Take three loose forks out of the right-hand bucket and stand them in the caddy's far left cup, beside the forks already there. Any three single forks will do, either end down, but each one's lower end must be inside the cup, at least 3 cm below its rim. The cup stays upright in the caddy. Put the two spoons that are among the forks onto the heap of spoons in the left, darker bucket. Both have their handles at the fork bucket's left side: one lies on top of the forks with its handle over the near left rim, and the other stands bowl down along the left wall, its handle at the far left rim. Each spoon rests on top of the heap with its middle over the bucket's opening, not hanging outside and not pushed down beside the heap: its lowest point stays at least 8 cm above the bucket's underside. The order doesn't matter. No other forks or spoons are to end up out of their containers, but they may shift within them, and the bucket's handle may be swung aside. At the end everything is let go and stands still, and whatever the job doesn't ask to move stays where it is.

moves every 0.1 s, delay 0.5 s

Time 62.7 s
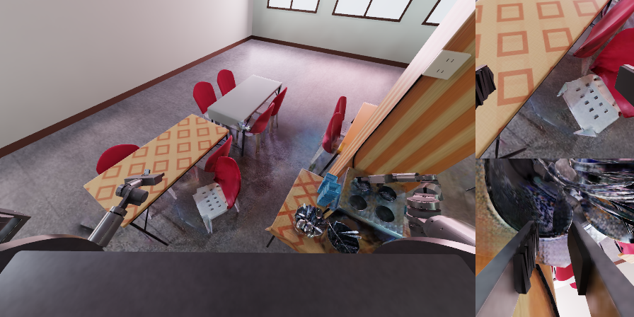C550 R707728396475583549404483480022e666641310 L367718398501567574600497502096e365670261 E500550

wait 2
R502494498
R503488495
R505481490
R506474487
R505469486
R503466485
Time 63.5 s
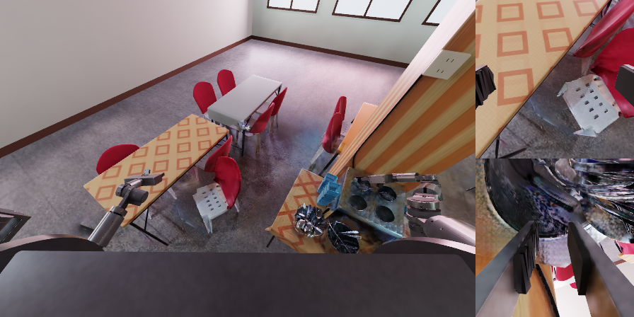C550 R707727395475583549404483480022e665641310 L367718398501567574600497502096e365670261 E500550

R499468474501495493500
R495471464503490487500
R490491460505486480500
R488508458506482475500
R485517458506480475514
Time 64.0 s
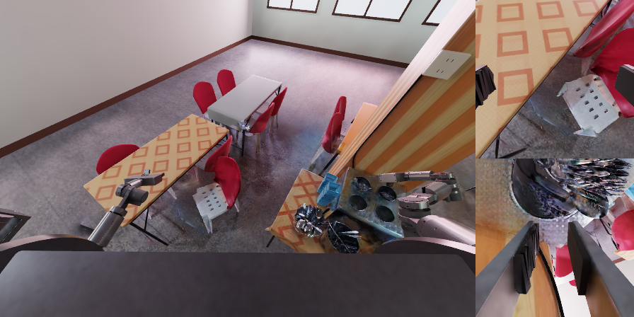C550 R710712388474583549404483479022e657646308 L367718398501567574600497502096e365670261 E500550

R486521459506481475514
R485523458505481475500
R484523456505481475500
R483524453505481475500
R481525451505480476500
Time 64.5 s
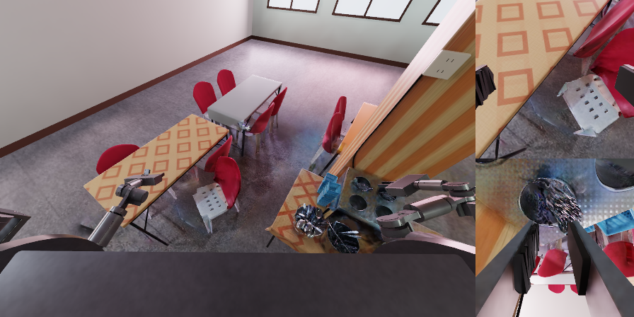C550 R705707367493584553415523452032e640659292 L367718398501567574600497502096e365670261 E500550

R478526447505480476500
R476527443504481476500
R473526442503482478500
R473525442503482480500e476478435
R473525442503483480500e480477445
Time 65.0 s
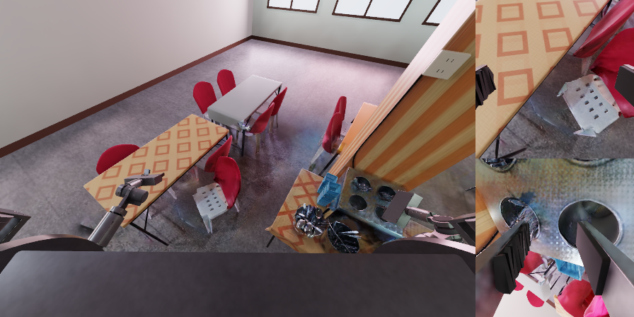C550 R697718345511576564460563433036e620668256 L367718398501567574600497502096e365670261 E500550

R473525442502483481500
R476526451502485483500
R481527460503487484500
R490530487502492490500
R498533510501497496500
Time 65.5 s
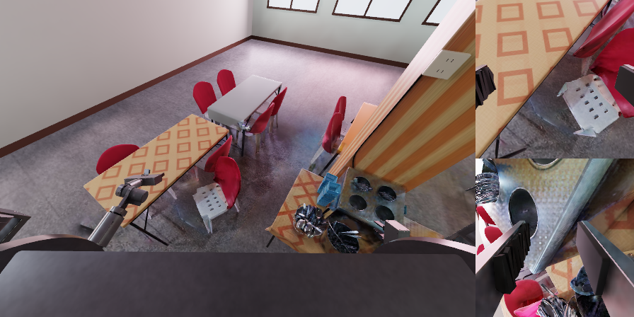C550 R684730315518562576517574435036e604661223 L367718398501567574600497502096e365670261 E500550

R502522516
R503512513
R501505507e506502501
R501501502e503499497
hold
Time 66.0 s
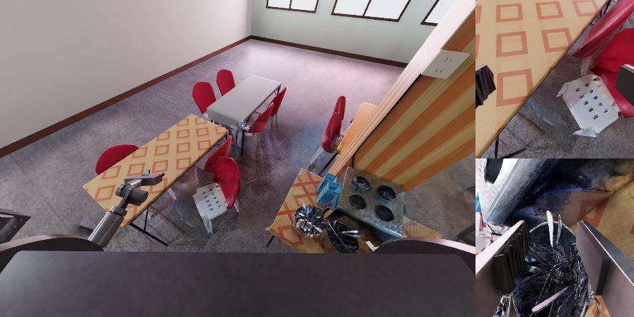C550 R676746302515555582547569445036e600658217 L366718398501567574600497502096e365670261 E500550

hold
hold
hold
R500504505500499500492
R500508509500499499492
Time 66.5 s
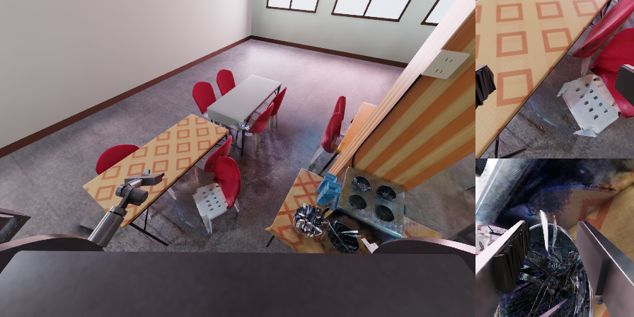C550 R676750305515555582547569445036e603660221 L366718398501567574600497502096e365670261 E500550

R502511514501499499484
R502513517502498500484
R502511515501499500491
R503508512500500499495
R502506510
R502505509
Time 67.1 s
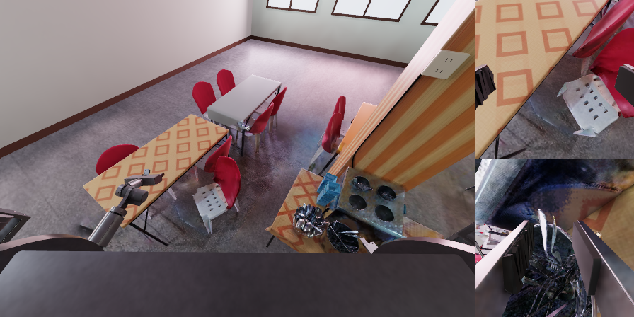C550 R676753308515555582549569446021e605662224 L366718398501567574600497502096e365670261 E500550

R501503505500500500495
R500500501500500500495
R500500500500500500493
R500500500500500501494
hold
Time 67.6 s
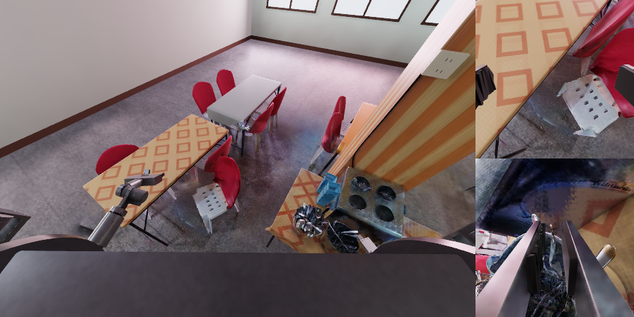C550 R677757315514554583550569447013e609664230 L366718398501567574600497502096e365670261 E500550

hold
hold
R502496496501501498498
R505491492503503497498
R506487488503504497498
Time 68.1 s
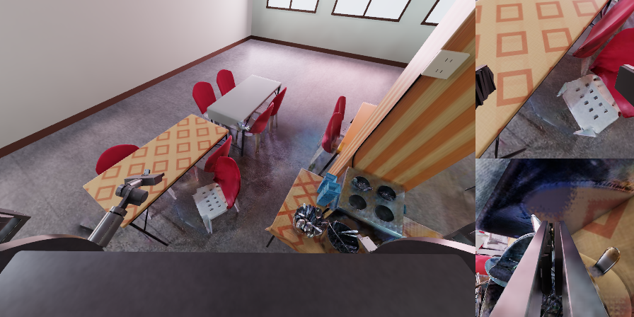C550 R677757315514554583549569447002e609665230 L366718398501567574600497502096e365670261 E500550

R507484486503504496498
R506480486502504495498
R506476486500504494498
R504471488496502496498
R503469490493500498498
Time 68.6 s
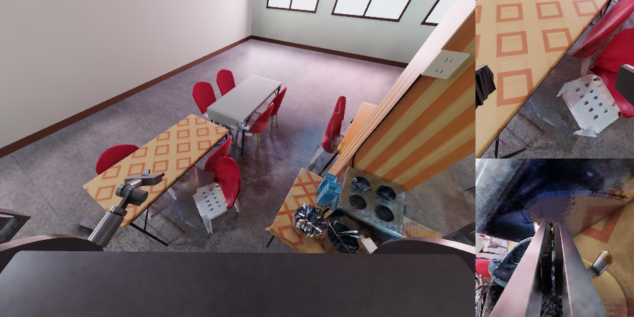C550 R680754312519550584550569448002e606663229 L366718398501567574600497502096e365670261 E500550

R502462492491497499498
R502457494488495501498
R503457497488496501498e526480451
R505455501489497500499e531482459
R502468502492497500498
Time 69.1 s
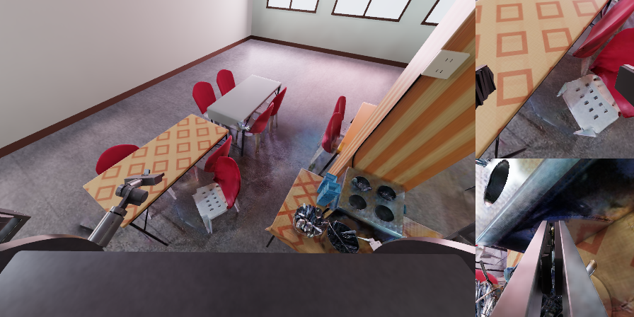C550 R683739306527552581553562443002e599658220 L366718398501567574600497502096e365670261 E500550

R502480501495498499498
R501492501
R501498500e505498496
Re504498496
hold
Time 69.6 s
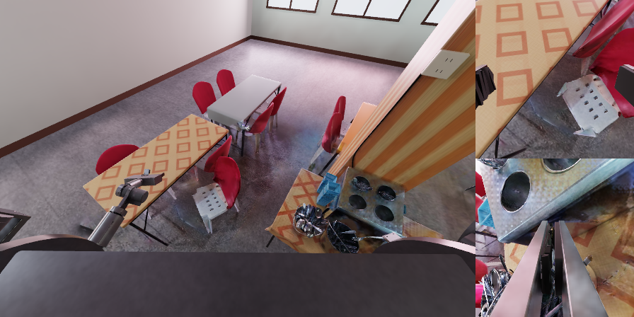C550 R684718305521567571556551435002e606650202 L367718398501567574600497502096e365670261 E500550

hold
hold
hold
hold
R502497506501499500498
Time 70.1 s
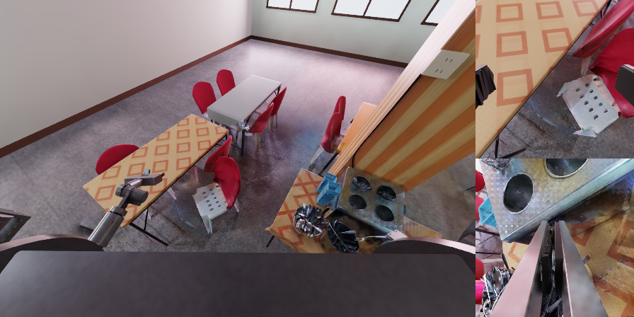C550 R685715305521569569557549434002e609650200 L367718398501567574600497502096e365670261 E500550

R504493511501499499498
R509483523501497496498
R513475535501495495498e527510510
R517468545502495494498e536513516
R519463550503494492498
R519462552503493492498
R520462554503493492498
R521462554503494491498
